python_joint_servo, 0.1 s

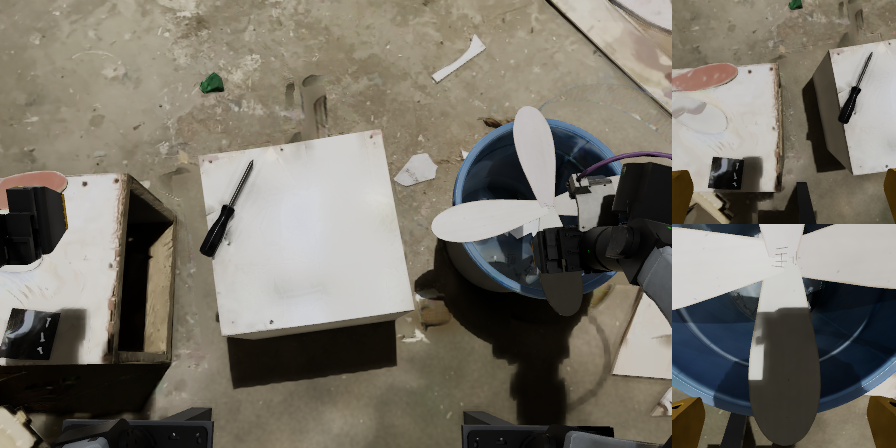R joints -14 95 48 -31 0 -20, 296 -353 375, 21 -5 -98, 11 -99 7, 81. L joints 13 77 98 -84 5 11, 271 330 671, 46 1 -89, 1 -100 0, 93. Camera 143 1 1174, 22 1 -97, 1 -100 0
right.servo_j([-0.239, 1.657, 0.838, -0.536, 0.001, -0.356])
right.gripper.move(0.081)
left.servo_j([0.233, 1.344, 1.709, -1.470, 0.094, 0.201])
left.gripper.move(0.093)

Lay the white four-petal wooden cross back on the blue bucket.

right.servo_j([-0.237, 1.542, 0.786, -0.543, 0.004, -0.346])
right.gripper.move(0.082)
